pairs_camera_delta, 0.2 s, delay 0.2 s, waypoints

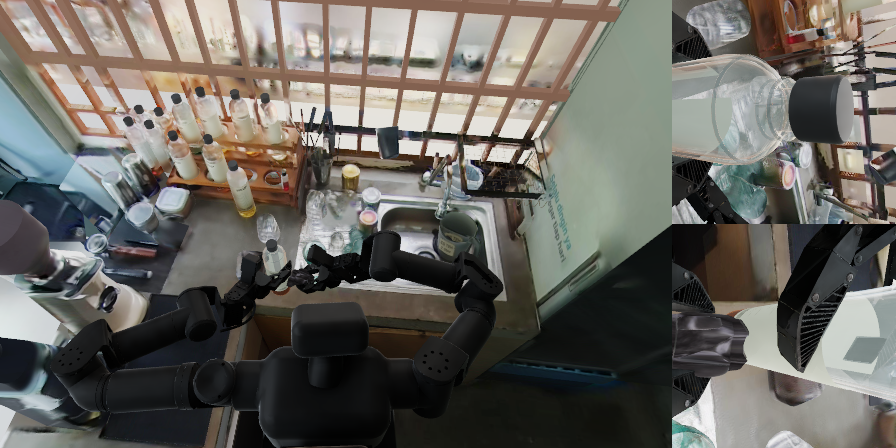R -106 177 1262, -69 27 67, 19 -83 53, 44. L -175 111 1214, 38 -45 81, 90 37 -22, 67. Camera 1292, 0 -55 -84

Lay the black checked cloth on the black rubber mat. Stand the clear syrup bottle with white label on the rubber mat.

R: position x=+1 y=+11 z=+7 rotation rx=-0.7 ry=-0.3 rz=-0.5 grip=-24 | L: position x=+6 y=-2 z=-5 rotation rx=+0.3 ry=+1.2 rz=+0.8 grip=-17
